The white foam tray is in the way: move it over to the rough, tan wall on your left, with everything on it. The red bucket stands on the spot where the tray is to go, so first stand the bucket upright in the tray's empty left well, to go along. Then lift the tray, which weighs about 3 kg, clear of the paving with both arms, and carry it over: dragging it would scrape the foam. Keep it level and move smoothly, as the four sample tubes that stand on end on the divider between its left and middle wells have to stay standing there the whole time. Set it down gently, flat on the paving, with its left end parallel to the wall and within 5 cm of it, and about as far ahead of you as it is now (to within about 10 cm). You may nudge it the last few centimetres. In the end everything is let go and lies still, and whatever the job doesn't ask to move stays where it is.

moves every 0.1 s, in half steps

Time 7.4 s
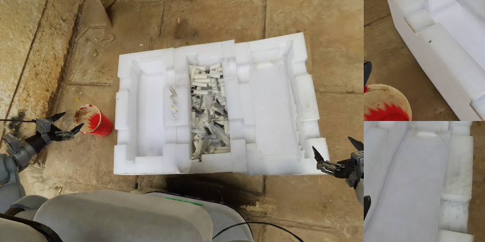C571 R575684277483558579597496524101e536647144 L350686310539559571587503450102e353651172

L496508499496502503500
L492518497493504507500
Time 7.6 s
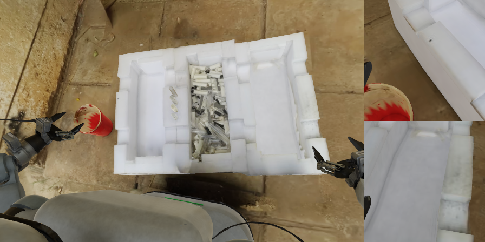C571 R575684277483558579597496524101e536647144 L349687310539560570586504449102e352650173

L485538492488508514491
L480552489482510517491
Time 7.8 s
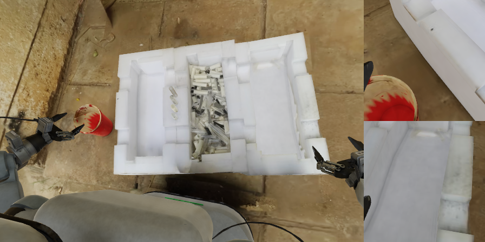C571 R575684277483558579597496524101e536647144 L348691309537565566584506446097e349648174

L474560486479512521487
L472564486477512524491
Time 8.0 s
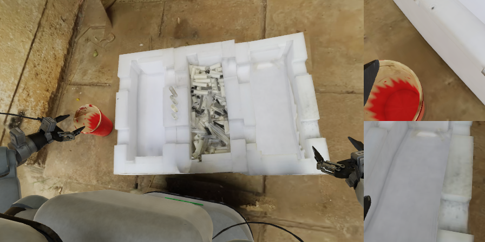C571 R575684277483558579597496524101e536647144 L346695308535571561582508443092e345646176

L471568484477512522488
L470568486477512522491e442454535
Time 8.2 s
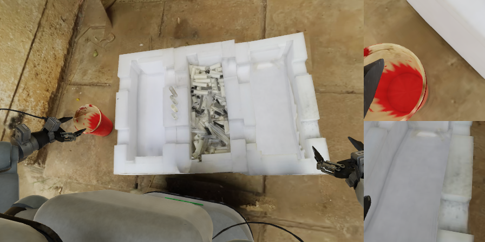C571 R575684277483558579597496524101e536647144 L342703307531580552578511438083e338641179

L467570485475512524483e443452539
L469572482475514524487
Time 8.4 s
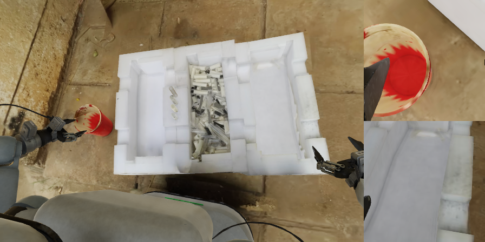C571 R575684277483558579597496524101e536647144 L339710306526586544574512433073e333637183

L471586484477514524487
L471598484477512522493
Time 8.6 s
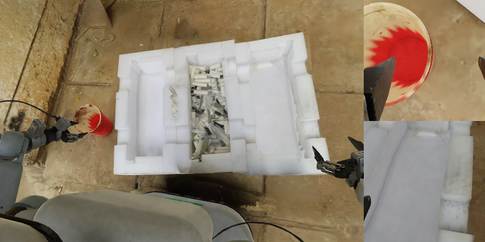C571 R575684277483558579597496524101e536647144 L336719304520591536569513429066e329634188

L482598486482508515500
L485594492489504510500
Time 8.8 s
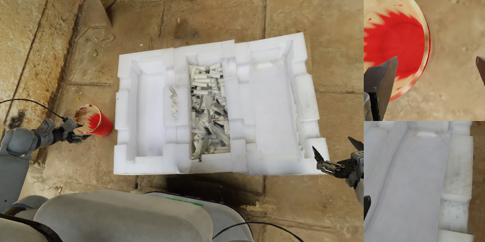C571 R575684277483558579597496524101e536647144 L334728304516594531567512427064e327634193

L493572495495502505500
L495550497
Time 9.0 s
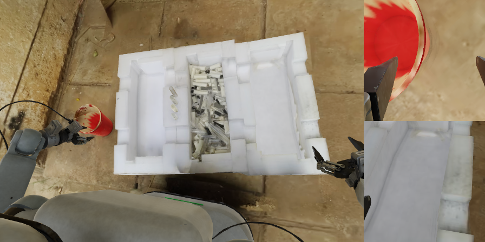C571 R575684277483558579597496524101e536647144 L334735303515594529566512426064e326635195

L496522501
L496508499
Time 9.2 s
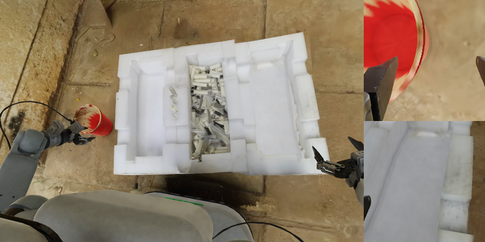C571 R575684277483558579597496524101e536647144 L334736303515595529566512426064e327636195

hold
hold
L499506510496500499500
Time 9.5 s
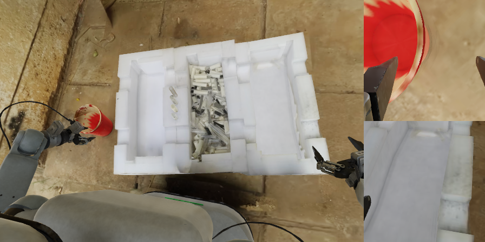C571 R575684277483558579597496524101e536647144 L334737303515595528566511426064e326636196

L499508520493500495500
L502522530493500493500
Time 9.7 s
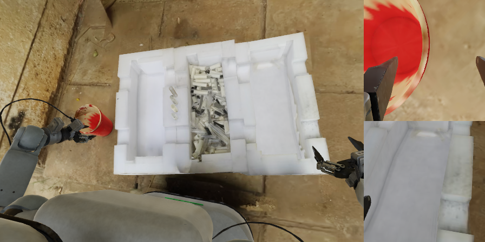C571 R575684277483558579597496524101e536647144 L334738306517595526566509425064e325636201

L503540532491500491500
L507552523493500495500
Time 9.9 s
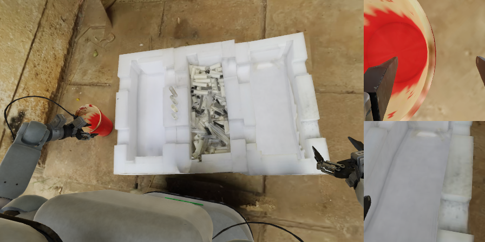C571 R575684277483558579597496524101e536647144 L335742309520595524566505425064e325638206

L507554517
L511548506
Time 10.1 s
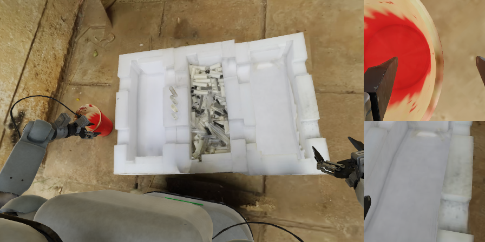C571 R575684277483558579597496524101e536647144 L336747310520595523566504425064e326641209

L509538507
L503520506
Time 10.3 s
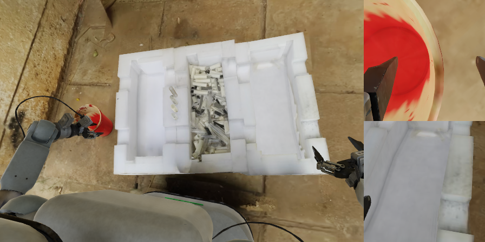C571 R575684277483558579597496524101e536647144 L336750311520595523566504425064e326643210

L500508502
hold
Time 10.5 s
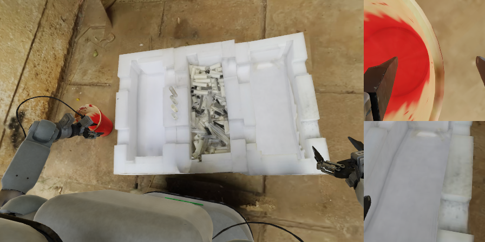C571 R575684277483558579597496524101e536647144 L336750311520595523566504425064e327643210

hold
hold
hold
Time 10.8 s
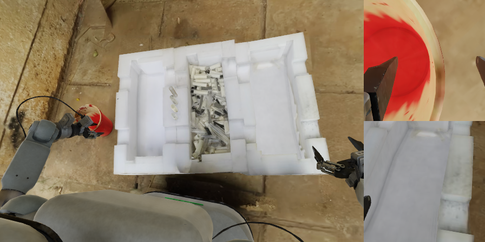C571 R575684277483558579597496524101e536647144 L336751311520595523566504425064e327643210

L500500500500500500460
L500500500500500500460
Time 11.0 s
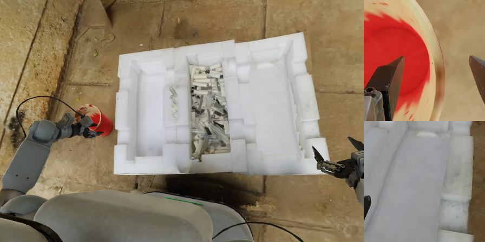C571 R575684277483558579597496524101e536647144 L336751311520595523566504425053e327643210

L500500500500500500460
L500500500500500500466
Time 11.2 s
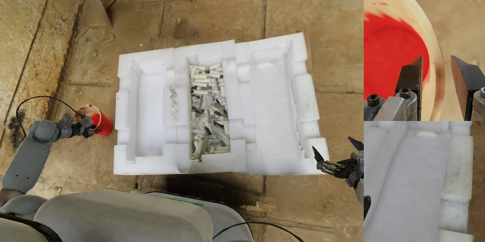C571 R575684277483558579597496524101e536647144 L336751311520595523566504425016e327643210

L500500500500500500477
L500500500500500500491
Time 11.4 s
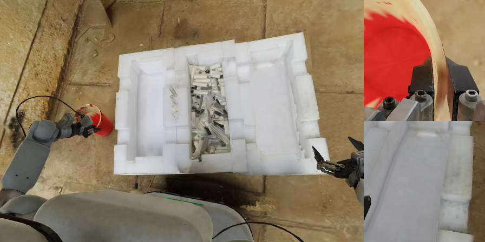C571 R575684277483558579597496524101e536647144 L336750311520595523566505425009e327643210

L502502498500500498491
L504502497500500498491
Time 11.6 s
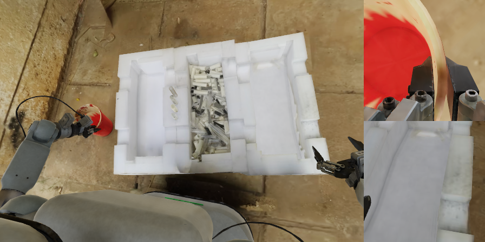C571 R575684277483558579597496524101e536647144 L336750311520595523566505425009e327643210

L504488497
L504474497
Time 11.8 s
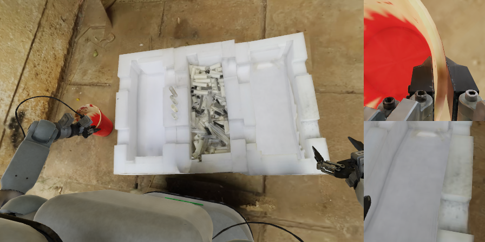C571 R575684277483558579597496524101e536647144 L336750311520595523566504425009e327643210

L502444500
L499416506
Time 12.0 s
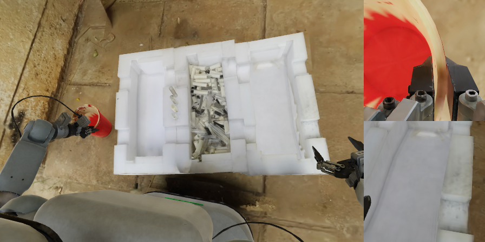C571 R575684277483558579597496524101e536647144 L336744310521595522567503426009e325640208

L503394508
L509384505
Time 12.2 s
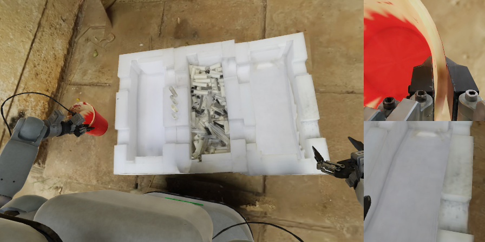C571 R575684277483558579597496524101e536647144 L336737310520595522567503426009e323636207

L519378503502508502491
L528378500502512502491
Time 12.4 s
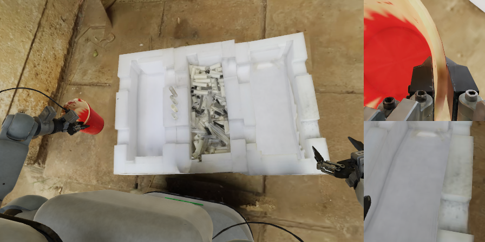C571 R575684277483558579597496524101e536647144 L338722309521595522565503424009e321631205

L545386491502520500491
L557394486502524500491
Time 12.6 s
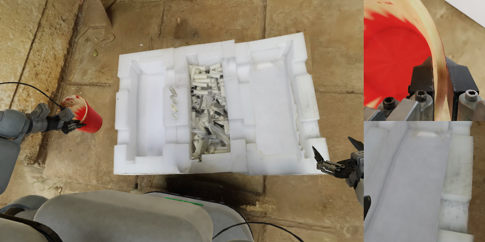C571 R575684277483558579597496524101e536647144 L341714308522595521561503421009e320628204

L576412479502530502491
L587426475502536502491
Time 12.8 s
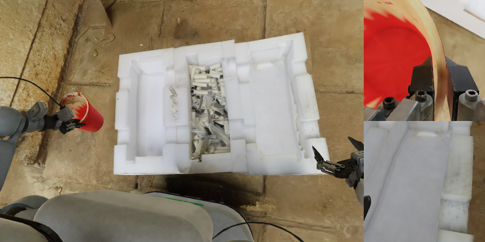C571 R575684277483558579597496524101e536647144 L350703305524595518551503414009e319624203

L598446467502540500491e485454506
L597460470502540500491e484452513
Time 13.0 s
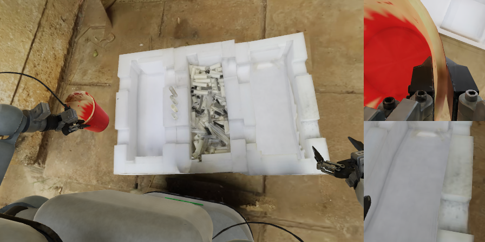C571 R575684277483558579597496524101e536647144 L359699302527595515538503408009e318620204

L598478463500540500491
L600488463502540500491
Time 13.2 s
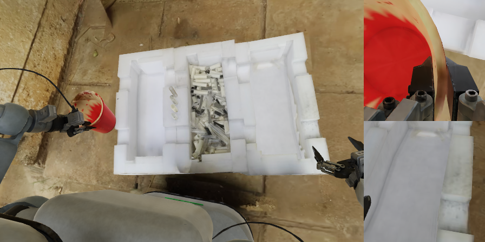C571 R575684277483558579597496524101e536647144 L369697299528595511525504403009e317617206

L602496463500540500491
L600500463500540500491e484456553
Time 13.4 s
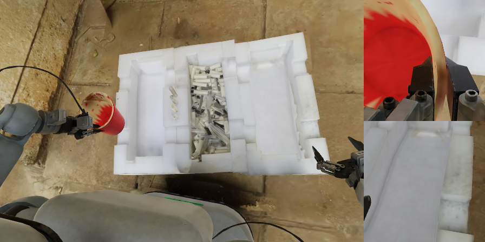C571 R575684277483558579597496524101e536647144 L376697296529595508515504401009e316615209

L600500463500540500491e483452565
L599502459500540500491
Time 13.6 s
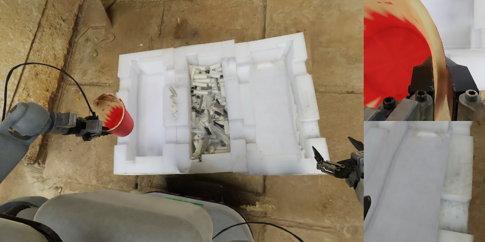C571 R575684277483558579597496524101e536647144 L388697292530595503498504400009e314609217

L590500465500536500491
L576498469500532500491
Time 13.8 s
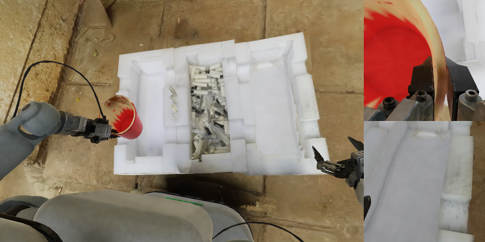C571 R575684277483558579597496524101e536647144 L395697290530595500489504401009e313606223

L553500478500524500491
L538500484500516500491
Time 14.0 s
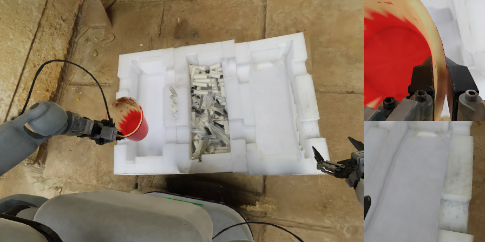C571 R575684277483558579597496524101e536647144 L401697287530595497479504402009e313601231

L519500493500508500491
L507498495
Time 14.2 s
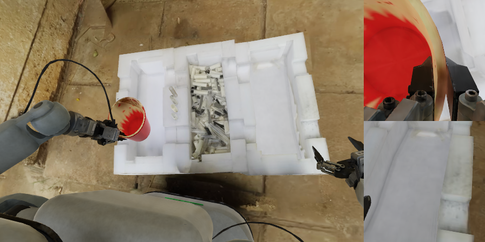C571 R575684277483558579597496524101e536647144 L403697287530595497477504403009e313600233

L504498497
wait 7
L500512500
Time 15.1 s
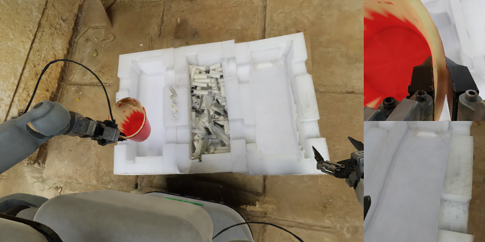C571 R575684277483558579597496524101e536647144 L403697286530595497477504403009e313600234

L500526500
L497552496
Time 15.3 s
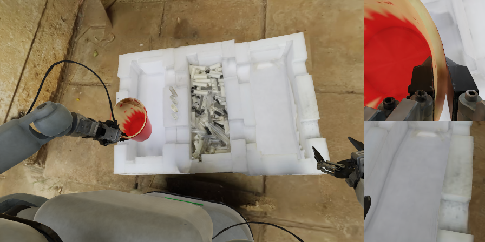C571 R575684277483558579597496524101e536647144 L404700287531595497476505403009e314599236

L495570497
L493584493
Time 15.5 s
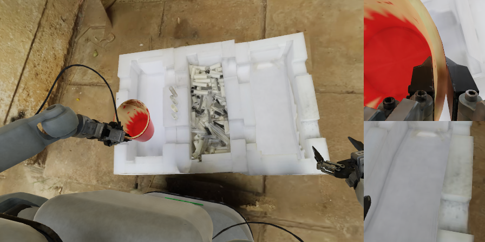C571 R575684277483558579597496524101e536647144 L404705287531595498477505403009e314597239

L493592493
L491594493
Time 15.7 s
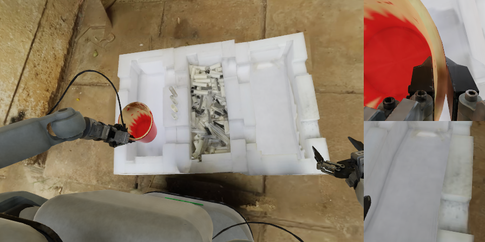C571 R575684277483558579597496524101e536647144 L404714287531595498477505403009e316594247

L489594494
L491578493
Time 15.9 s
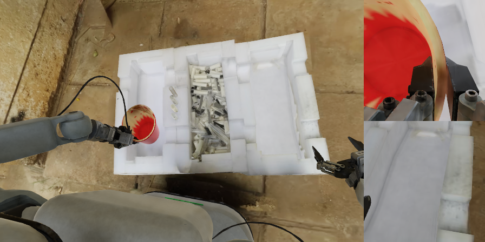C571 R575684277483558579597496524101e536647144 L404725287531595497477505403009e320593257

L491562493
L494540499
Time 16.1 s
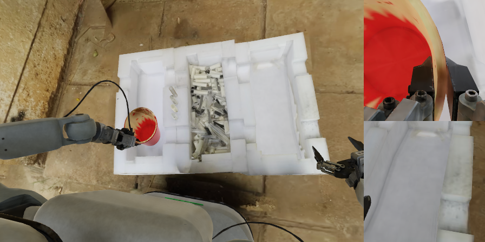C571 R575684277483558579597496524101e536647144 L404730286530595496477504403009e322594262

L494526501
L496520503
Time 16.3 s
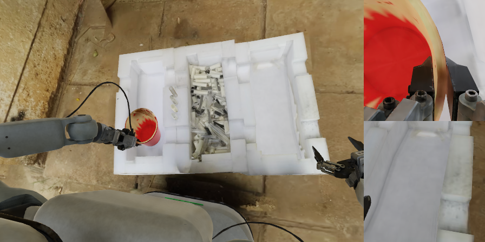C571 R575684277483558579597496524101e536647144 L403732286530595496477504403009e323594264

L498518502
L498512502
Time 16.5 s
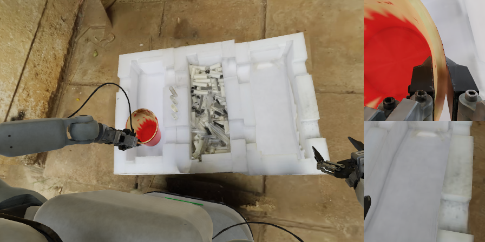C571 R575684277483558579597496524101e536647144 L403734286530595496477504403009e323595265

L498504500
L496502503
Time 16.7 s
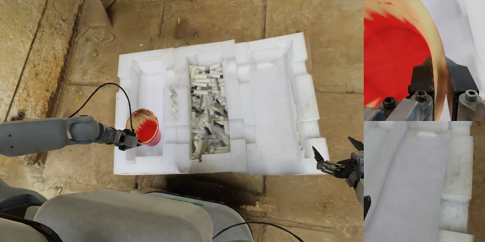C571 R575684277483558579597496524101e536647144 L404734286530595496477504403009e324595265

L496502503
L496502503
L496502503
L496502503
L496502503
L496502503500498500533
L496502503500498500533
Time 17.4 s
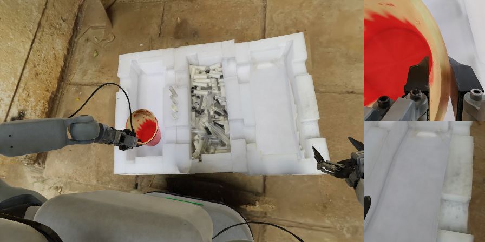C571 R575684277483558579597496524101e536647144 L404734286530595496477504403014e324595265

L496502503500500500527
L496502501500500500509
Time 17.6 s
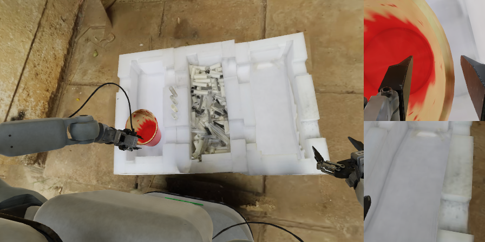C571 R575684277483558579597496524101e536647144 L404734286531595496477504403040e324595265

L494502501
L494502499
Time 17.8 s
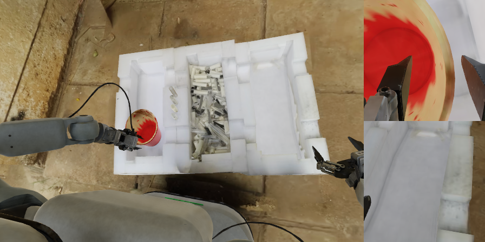C571 R575684277483558579597496524101e537647144 L404734286531595497477504403041e323595265

L496502499
L496502499
R500506516498504500500 L492490499
R503510534498508500500 L486476500
